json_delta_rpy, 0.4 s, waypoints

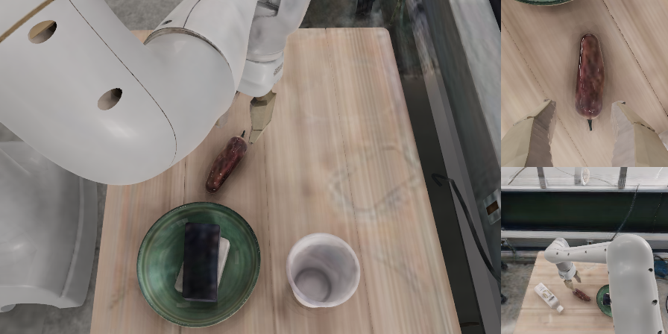R 515 25 94, -18 -28 -94, -85 53 0, 73. Camera 505 -377 731, 4 45 -89, 100 -7 0

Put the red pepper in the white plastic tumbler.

{"arm": {"position": {"x": -3.6, "y": 8.3, "z": -11.8}, "rotation": {"roll": -0.5, "pitch": 0.2, "yaw": 0.4}}}
